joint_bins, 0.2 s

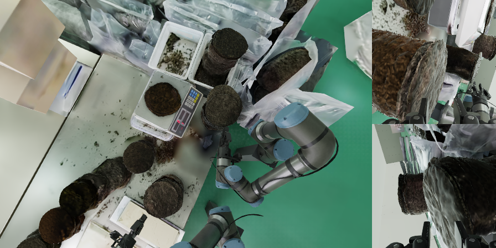R joints -16 -93 -129 -120 52 270, 323 -236 218, 37 -90 -25, 7 29 -95, 33. L joints -41 -122 -90 -120 57 60, 478 414 176, -6 -92 -38, 22 -39 90, 33. Camera 436 23 1415, 8 -15 -99, -86 -50 0

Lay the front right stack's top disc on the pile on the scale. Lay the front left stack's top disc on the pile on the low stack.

148 104 113 133 123 124 94 124 94 159 95 139 172 95
